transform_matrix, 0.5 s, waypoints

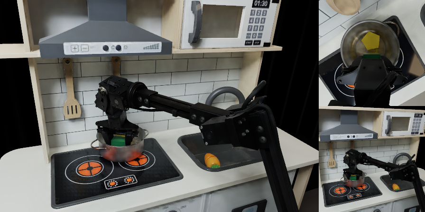R 410 131 52, 26 -19 -95, -59 -81 0, 36. Camera -91 295 356, 82 -44 -37, -46 -89 4
matrix: 0.763 -0.592 0.258 0.410 -0.560 -0.806 -0.193 0.131 0.322 0.003 -0.947 0.052; gripper: 0.036

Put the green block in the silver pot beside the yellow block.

matrix: 0.763 -0.592 0.258 0.410 -0.560 -0.806 -0.193 0.132 0.322 0.003 -0.947 0.051; gripper: 0.051
